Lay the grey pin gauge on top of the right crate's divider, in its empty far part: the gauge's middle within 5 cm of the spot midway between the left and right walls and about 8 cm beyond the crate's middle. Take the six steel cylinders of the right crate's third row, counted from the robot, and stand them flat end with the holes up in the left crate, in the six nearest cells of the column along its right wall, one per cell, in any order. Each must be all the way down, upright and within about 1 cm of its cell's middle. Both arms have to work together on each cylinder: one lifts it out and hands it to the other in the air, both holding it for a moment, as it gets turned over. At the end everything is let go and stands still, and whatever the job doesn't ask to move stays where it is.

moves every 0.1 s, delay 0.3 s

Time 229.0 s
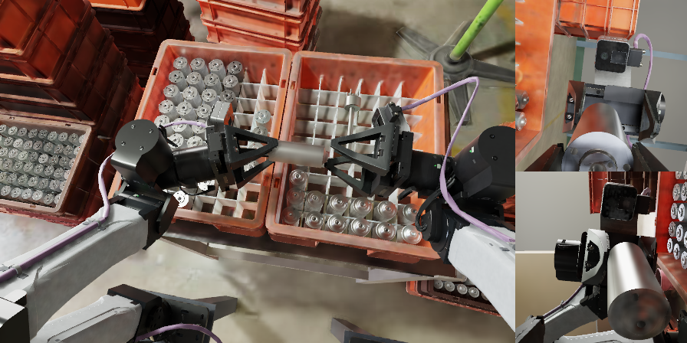C569 R517609296404500527500600500068 L496613301598505519502401514033

R498515500474507505500 L494471489530502505490
R496514502467510505471 L492470489536502510490
R494515502461512505471 L490472491540501513490
R492518504453515503484 L489473493544502519490
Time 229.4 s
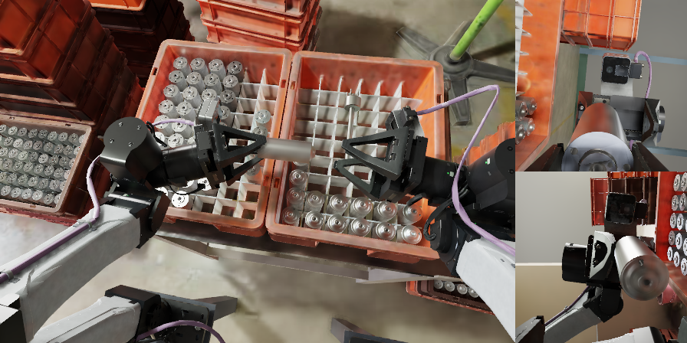C569 R520608295406500533500600498068 L493614302597507521505401510033

R491519506448516501500 L488472496549503523490
R491523505444518497500 L488472497552508528490
R492529503441520495500 L487474495553512532490
R492539498440520490500 L487477492551518534490
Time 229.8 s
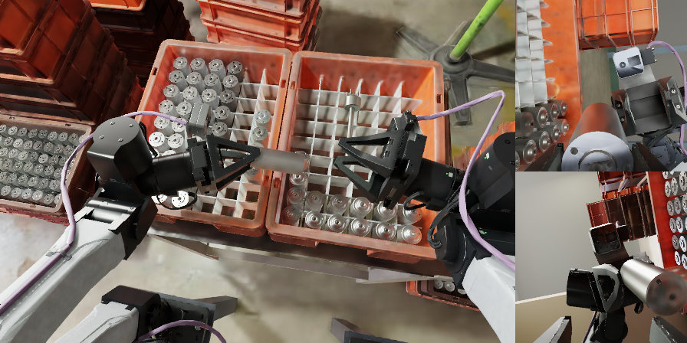C569 R519606296410507543496597476040 L489614299596517524520403487033

R493545494440520487500 L487479489550523536490
R495554491442520482500 L487480487548530535490
R497563489442520478500 L488482487546536535490
R499572486444519473500 L489484486543543534490
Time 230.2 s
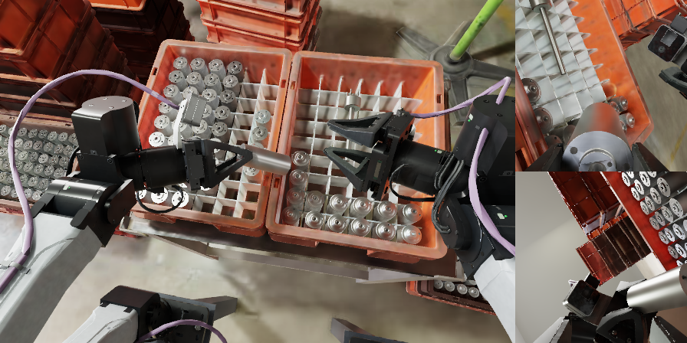C569 R515605301419529551494582443040 L485612299588539526547427450033

R502574483447518469500 L490484485541548533490
R504572481453517467500 L491483485538554530490
R507568478457515465500 L492482485534558528490
R510560476463513466500 L493483485529562524490
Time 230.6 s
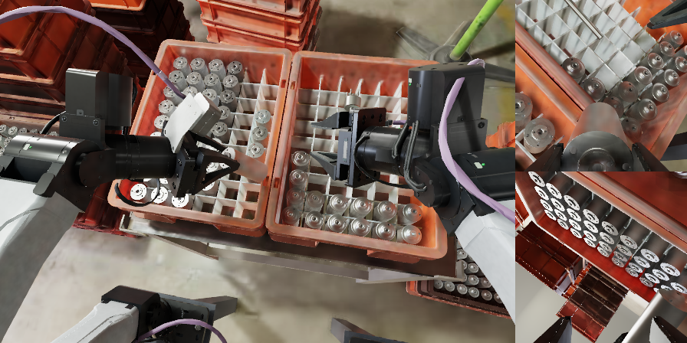C569 R511615305435563543496554416040 L479613297575564518546470417033

R512553475468510468500 L493485486525564521490
R514545473473508473500 L495487485519562517490
R514539473477507476500 L495489484514559514490
R514532473481505482500 L497495485509552509490
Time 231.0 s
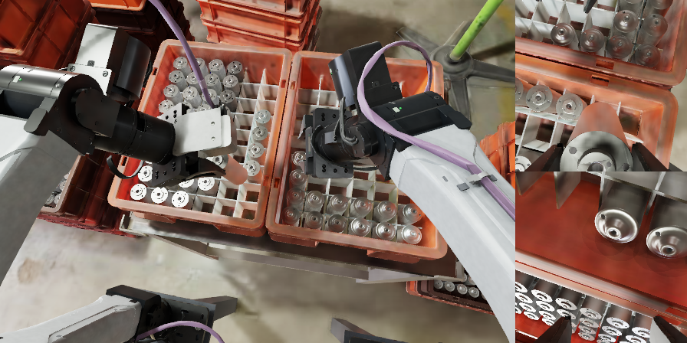C569 R508630306460588526498527404040 L476612296556583502499504400033

R513526473484504486500 L497502484505546506490
R512520474486503490500 L501514483502536504490
R510517474486503491500 L506521482501527503490
R509517473486502492500 L510524478500519500490
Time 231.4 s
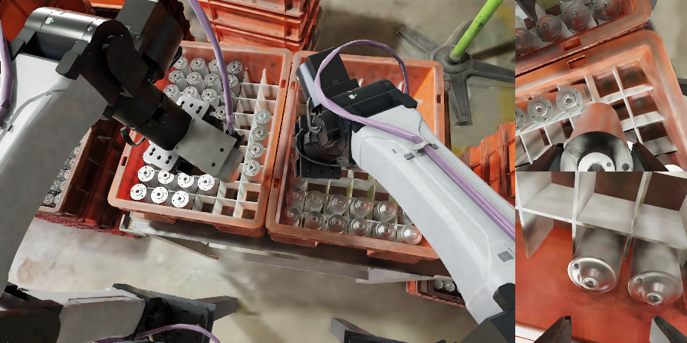C569 R508639306476595518497517402040 L474613296537592488446511417033

R508517473486502493500 L512524478499513497490
R508517473486502493500 L513515481500508495490
R508517473486502493500 L514506485502505494490
R508517473486502493500 L513495489503503493490
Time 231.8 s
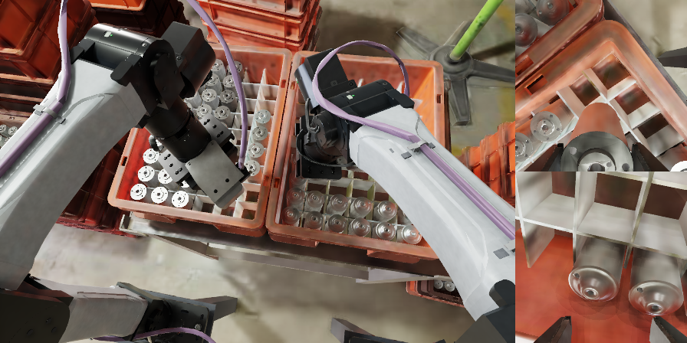C569 R509639306478596518496518402040 L475623291526594479425506434033

R508517473486502493500 L510489490503501493490
R508516473486501493500 L506485491502499494490
R508515474486501494500 L504485491500499495490
R508513475487501494500 L504485490499499495490
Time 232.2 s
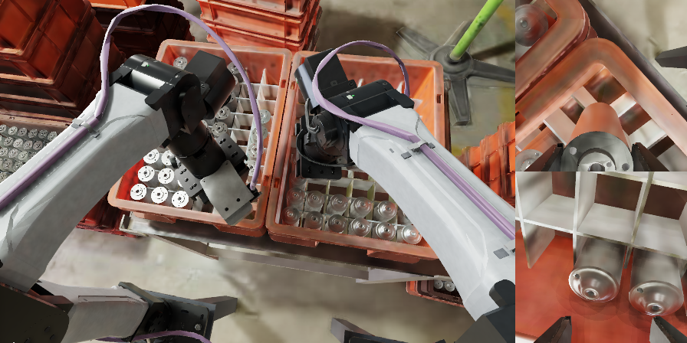C569 R509639306478596518496517402040 L478631288524594477421506439033

R508512476488501494500 L503485490499499495490
R508512477488501495500 L503485490499499495490
R507511477489501495500 L503485490499499496490
R507511477489501495500 L503485490499499496490
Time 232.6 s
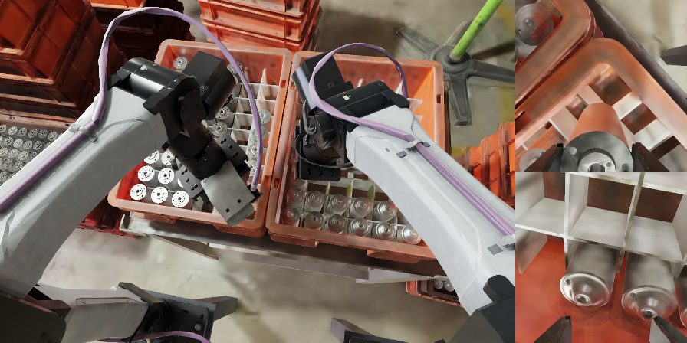C569 R509640305479596516496516401040 L478631289525594479421508439033

R507511477488501495500 L503485490499499496490
R508512476488501495500 L503485489498500495490
R508511477488501495500 L503485490499500495490
R507511477488501495500 L503485490499500495490
R507511477488501495500 L503485489499500495490
R507511477489501495500 L503485490499500495490
R507511478489501495500 L503485490499500495490
R500500500500500500500 L500500500500500500490
R500500500
R501501498
R503503491496500498500 L501496496
R504504487494500498500 L502494493497500498490
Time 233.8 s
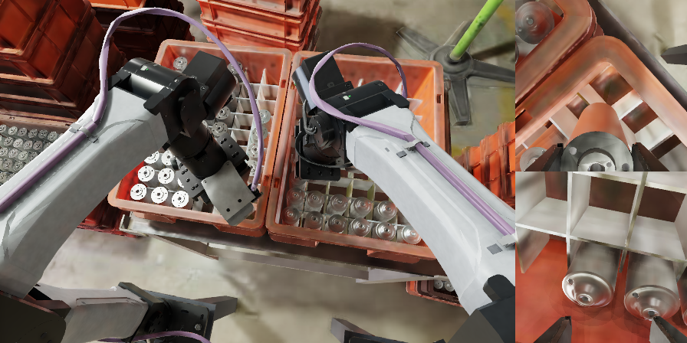C569 R509640307479596518496517402040 L478631289525595480421508439033

R505505486493500497500 L503489490497500496490
R506505485493500497500 L505482485496500494490
R506505485493500497500 L505478483496500493490
R506505484493500497500 L505479483496500493490
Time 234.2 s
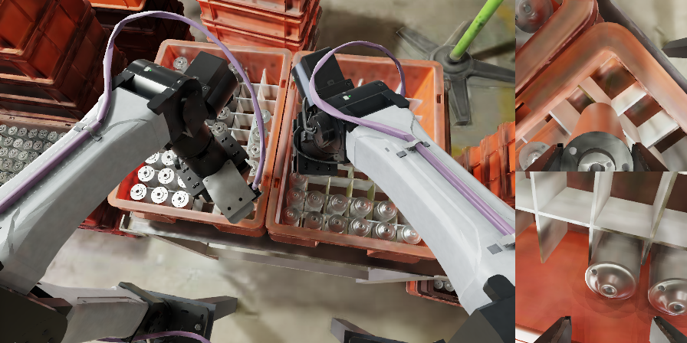C569 R508639309477595522495521402040 L478632290523595482421508439033

R506505484492500497500 L506479484496500493490
R506505484492500497500 L506480486497500493490
R506505484492500497500 L506481488498500493490
R506505484492500497500 L506481488498500493490
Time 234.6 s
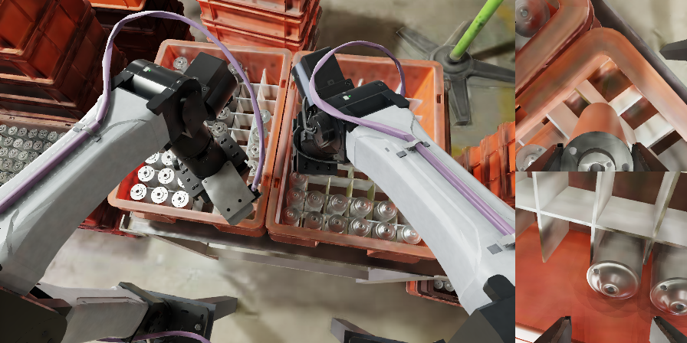C569 R508639309477595522495522402040 L478632289523595480421507439033

R506505484492500497500 L506481488498500493490
R506505484493500497500 L506482488498500494490
R505504487494500498500 L506482489498500494490
R503503490495500498500 L506482489498500494490
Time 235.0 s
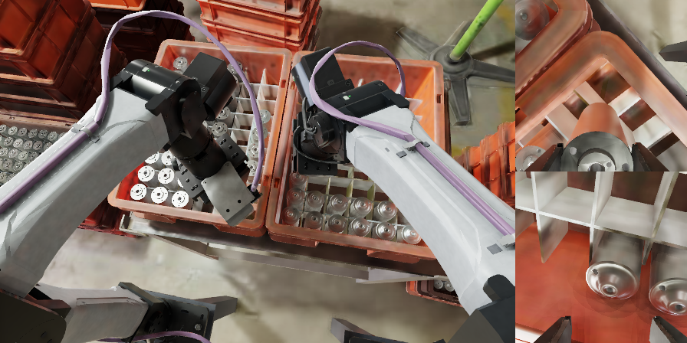C569 R508639309477595521495521402040 L478632289524595480421507439033

R503503491496500498500 L506482489498499494490
R502503492496500499500 L505482489498499494490
R503502493497500499500 L506482489498499494490
R502502493497500499500 L506482489498500494490
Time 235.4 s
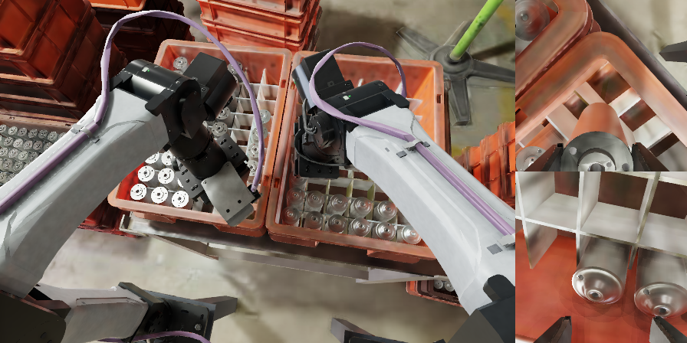C569 R509640307478596519496518402040 L478632289524595480421507439033

R502502493497500499500 L506482489498500494490
R502502493497500499500 L505482489498500494490
R502502494497500499500 L505482489498499494490
R502502493497500499500 L505482489498499494490
R502502494497500499500 L505482489498500494490
R502502495 L505482489498500494490
R502502495 L505482489498499494490
R502502495 L505482489498500494490
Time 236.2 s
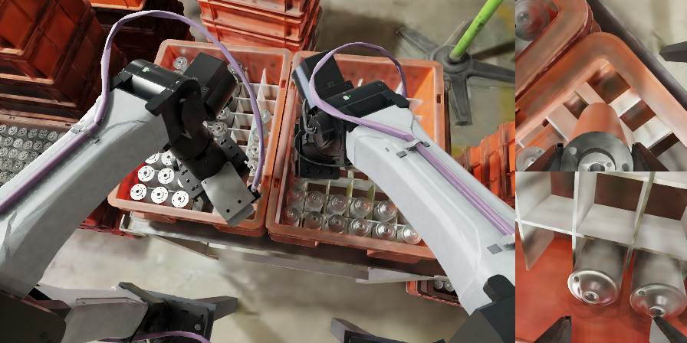C569 R509640307479596518496517402040 L478632289524595480421507439033

R501502495 L505482489498500494490
R501502495 L505482489498499494490
R502502495 L505482489498499494490
R502502496 L505482489498500494490
R502502496 L505482489498500494490
R501502495 L505482489498499494490
R501502495 L505482489498499494490
R501502495 L500500500500500500490
R502502496
R502502495
R501501496 L501498497
R501501496 L501496495
R501501497 L502495494
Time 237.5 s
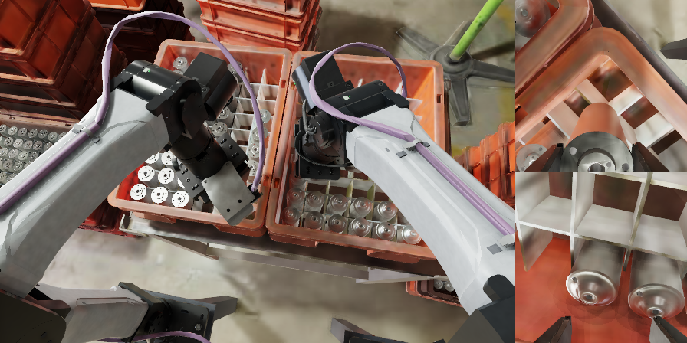C569 R509640306479596517496517402040 L478632290523595481421507439033

R501501497 L503491493498500497490
R501501497 L503490492498500496490
R501501497 L503490492498500496490
R501501497 L503490492498500496490
R501501497 L503490492498500496490
R501501497 L503490492498500496490
R501501497 L503490492498500497490
R501501498 L503491493498500497490
R500501498 L502492496
L502494499
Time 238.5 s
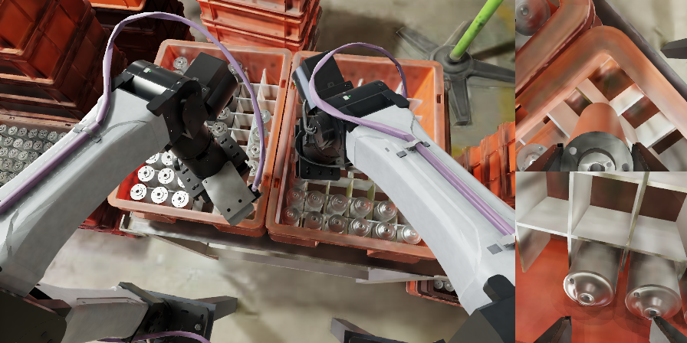C569 R509640306479596517496516401040 L478632289524595481421507439033

L502494500
L502494500
L503494500
L503494500
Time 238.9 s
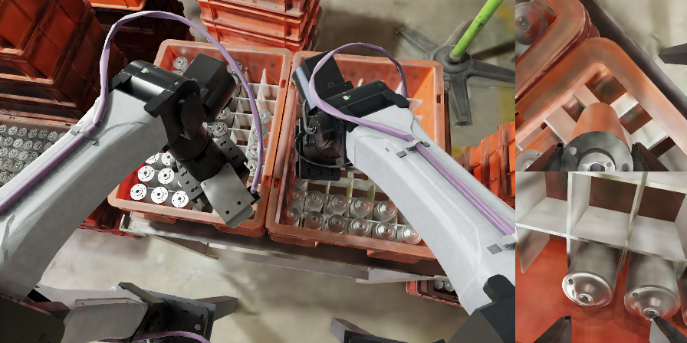C569 R509640306479596517496516401039 L478631288524595479421507439033

L503494500
L502494500
L502494500
L502494501
L502494501
L502495501
L502495501
L502495501
L502495501
L502495501
L502495501
L502496501
L501498501
hold
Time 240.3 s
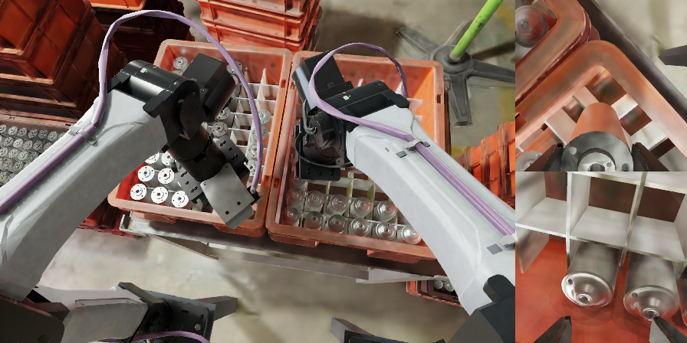C569 R509640306479596517496516401039 L478631288525595479421507439033

hold
L501497498500500499490
L503492494499500497490
L503489493498499496490
L503491494498500497490
L502495496
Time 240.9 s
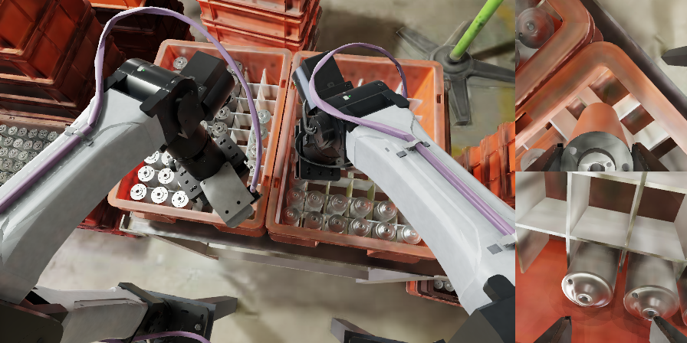C569 R509640306479596517496516401039 L478630288526594479421509439033

L501499498
hold
hold
hold
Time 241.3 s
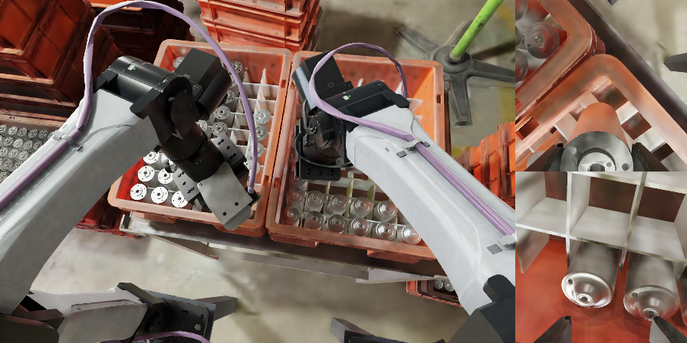C569 R509640306479596517496516401039 L479627286529593479421510439033

R502503494497500499500
R506509483491501496500
R507511478489501495500
R506510481490501496500
R505507488494501497500
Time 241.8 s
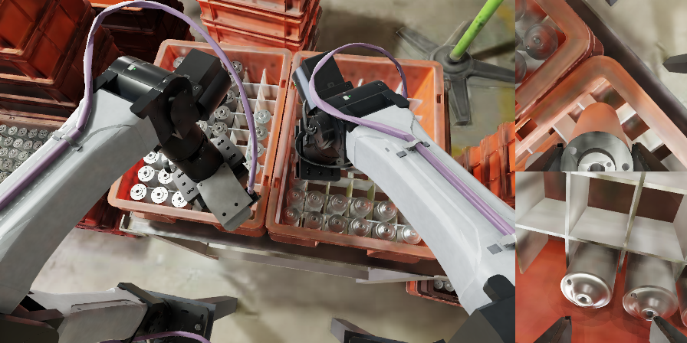C569 R509640305479597516496515401039 L479627286529593478421510439033

R504504493497501498500
R503504496498501498500
R503504496
R503503496
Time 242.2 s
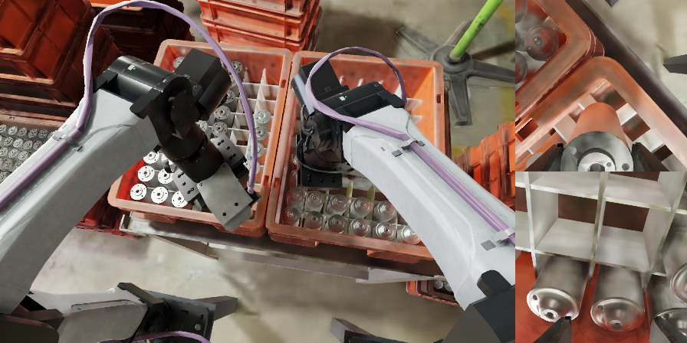C569 R510642301482598509496508400039 L479627286529593478422510439033

R503503496
R503503497
R503503497
R502503497
R502503497
R503503497
R503503498
R503503498
R504503497498500499500 L501502497500502501490
R505502496498499500500 L501503495499503502490
R505502496 L501503495499503502490
R504502497 L499503496
R504502497 L498502497
R504502498 L497502498
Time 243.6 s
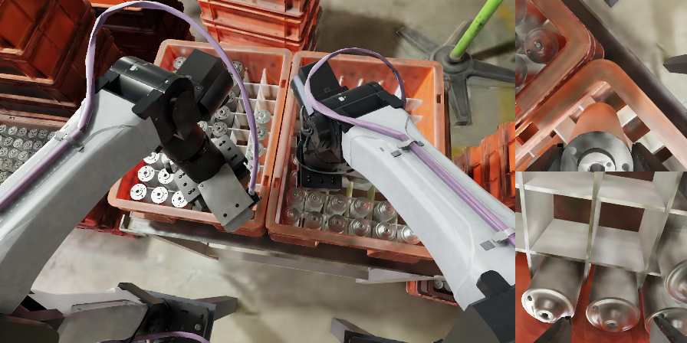C569 R510642300482598508496507400039 L480627285528593478421510440033

R503502499 L497502498
R503502499 L497502498
R503502499 L497502498
R503502499 L497502498
R503502499 L497502498
R503502499 L498502498
R503501500 L498502498
R503501500 L498502498
R503501500 L498502499
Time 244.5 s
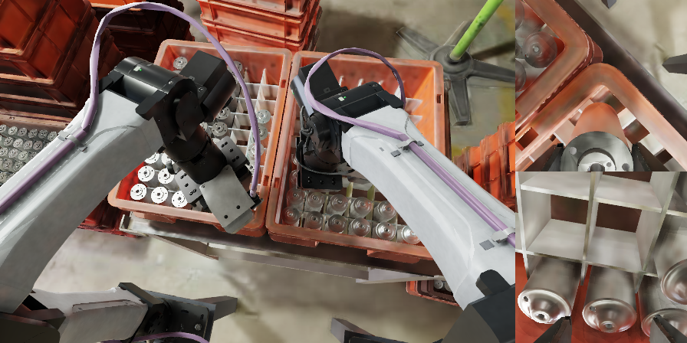C569 R510642300482598507497506400039 L480627285528593477420509441033

R502501500 L498502499
R502501500 L498502499
R502501500 L498502499
R502501500 L498502499
R502501500 L498502499
R502501500 L498502499
L498502499
L498501499
L498501499
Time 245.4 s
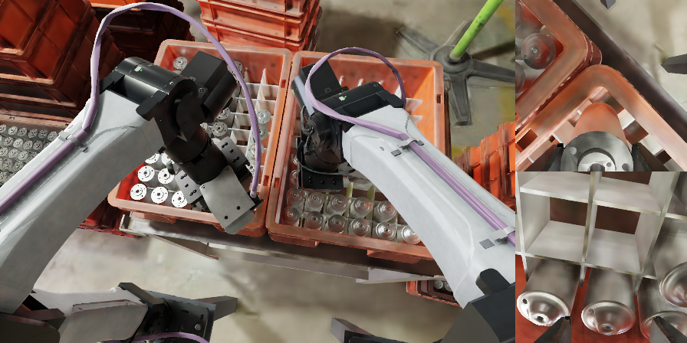C569 R511643300482598506497506400039 L480627285528593477420509441033

hold
hold
hold
R500504499 L499504499498500501490
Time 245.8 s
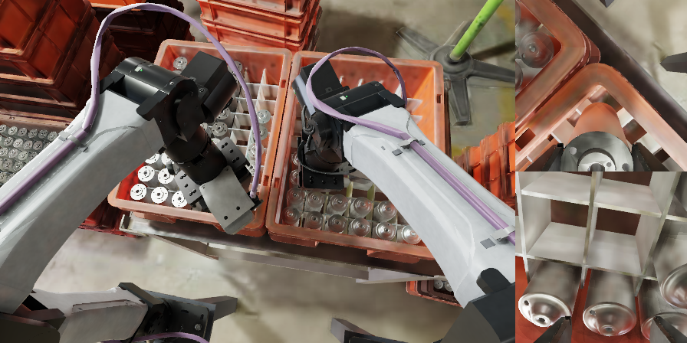C569 R511643300482598506497506400039 L480627285527593477419509441033

R501508499498499499500 L499508500497500502490
R501514499496500499500 L500512500495500503490
R500518500495500498500 L500515500494500503490
R500517499495500498500 L500516500494500504490
R500514498495500498500 L500515500494500503490
R497507499497500499500 L500515500494500503490
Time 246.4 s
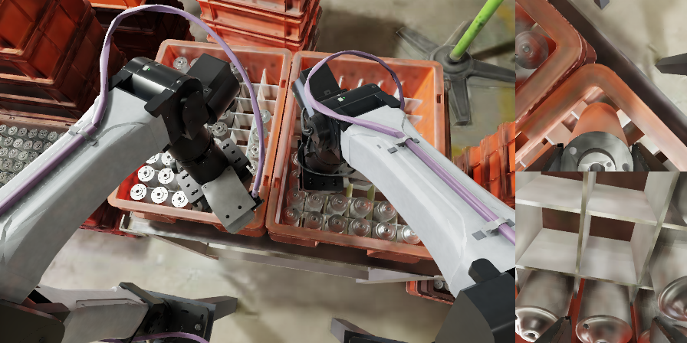C569 R511645299483598504498503400039 L479629285525593474419505441033

R493502500 L500515500494500503490
R488500501 L500515500494500503490
R485498502 L500515500493500503490
R483497503 L500512500494500503490
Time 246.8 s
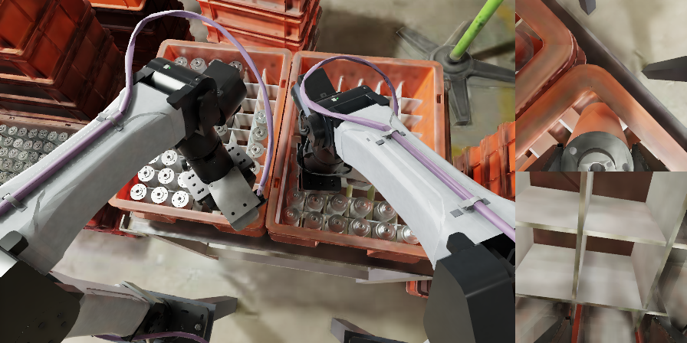C569 R511650300485599500497500400039 L479634285521592467419498441033

R483496503 L499509500495500503490
R486496502 L499504502496500502490
R488496502 L500500504497500501490
R490497502 L500494503
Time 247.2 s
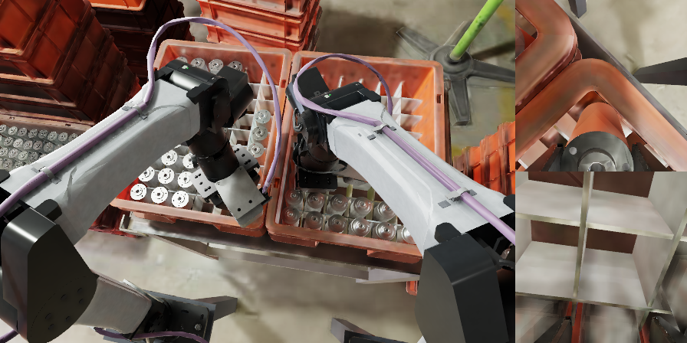C569 R510650300486599498498498400039 L480639286519591462419492441033

R490497502 L500489501
R490497502 L499486499
R490497502 L498488497
R490497503 L497491496
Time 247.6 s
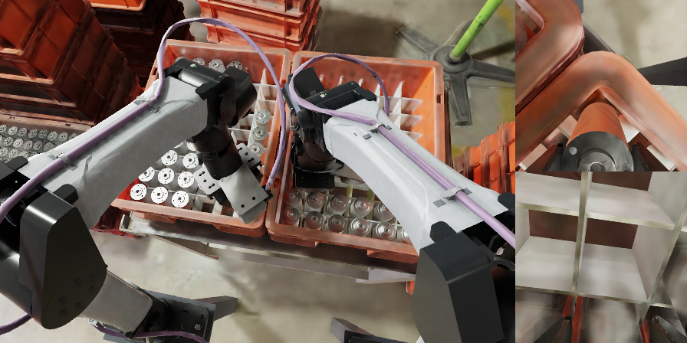C569 R509650300486599498498498400039 L481641287518590461419491442033

R491497503 L497493496
R495497502 L497493496
R497498502 L497493496
R497498502 L497493496
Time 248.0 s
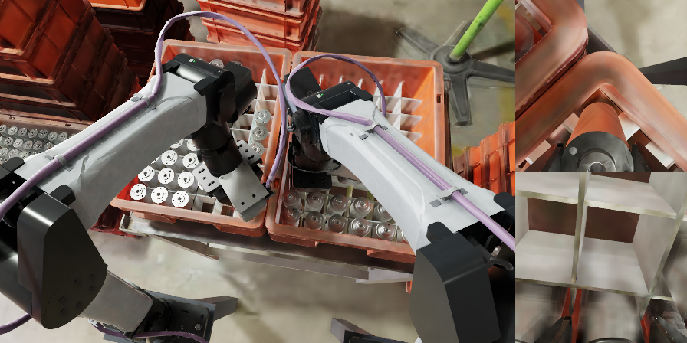C569 R508650300486599498498498400039 L481639287518590461419491442033

R497498502 L497493496
R497498502 L497493496
R497498502 L498494497
R498498502 L498495498
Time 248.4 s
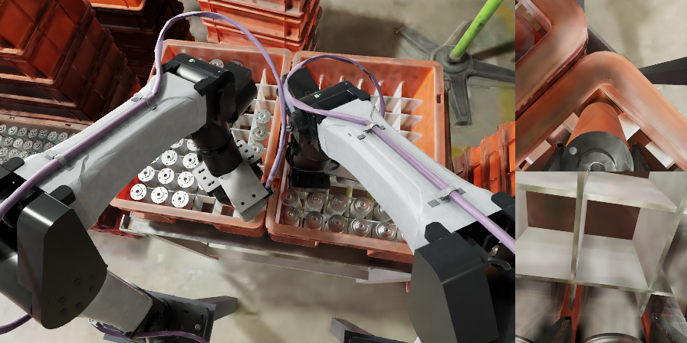C569 R507650300486599498497498400039 L481639287518590461419491442033

R498498502 L499497498
R498498502 L499499499
R498498502
R498498502
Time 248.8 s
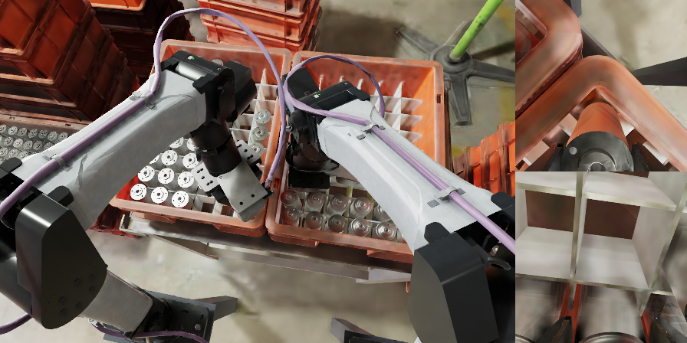C569 R507650300486599498497498400039 L480638287517590460419490442033

R499499502
R499499502
R499499502
R499499502
R499499502
R499499502
R499499502
R500499502
R500499502
R500499502
R500499502502499500479
R500499502502499500479
R501499502502500500485
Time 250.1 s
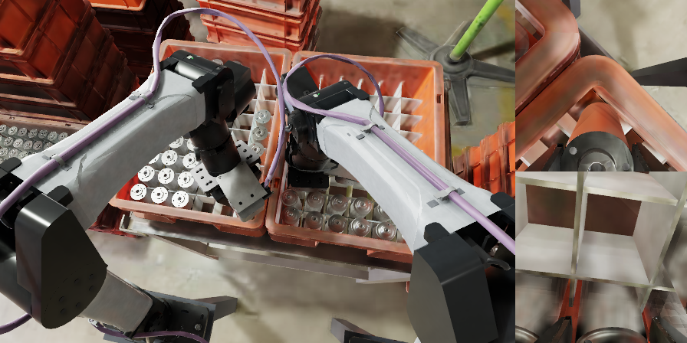C569 R507650300485599498497498400039 L480638287517590460419489442033

R501499501501500500485
R501500500501500500485
R500496503503500500490
R500492506505500501490
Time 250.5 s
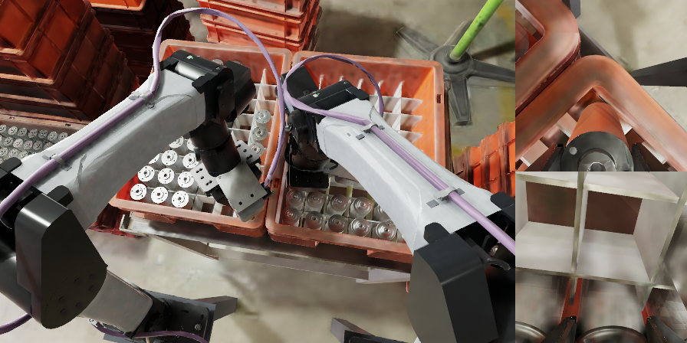C569 R506650300485599498497498400034 L480638287517590460419489442033

R500492506505500501490
R500493506505500501490
R500493506505500501490
R500493505504500501490
R500493504504500500490
R501493504504500500490
R501493503504500500490
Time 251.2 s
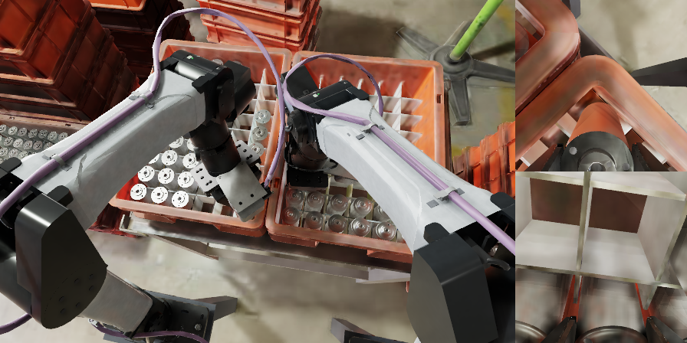C569 R506650301485599499497499400034 L480638287517590460419489442033

R501493504504500500490
R500493503504500501490
R500493504504500501490
R500493503504500501490
R501493504504500500490
R501493504504500500490
R500490504504500501490 L500505499502500499490
R500488505505500501490 L500511499504500498490
R500488505505500501490 L499519499506500497490
R500488505505500501490 L500524499508500496490
R500488505505500501490 L501523500508500497490
R500488505505500501490 L501521501508500497490
R500489505505500501490 L502518502506500498490
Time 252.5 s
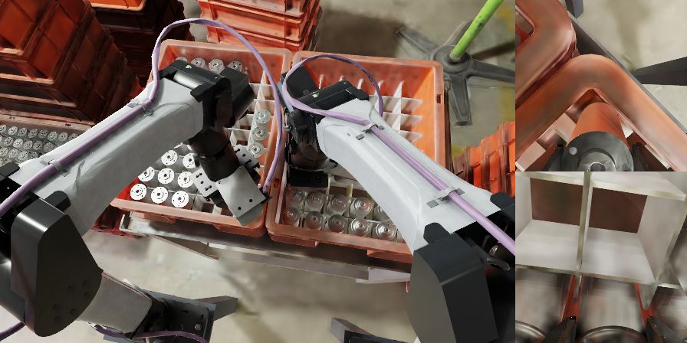C569 R506650301485599499497499400034 L480641286518591462419492442033

R500489505505500501490 L501518501503499499490
R499489504505500501490 L500518499
R499489504505500502490 L500519498
R499489504505500502490 L500519498
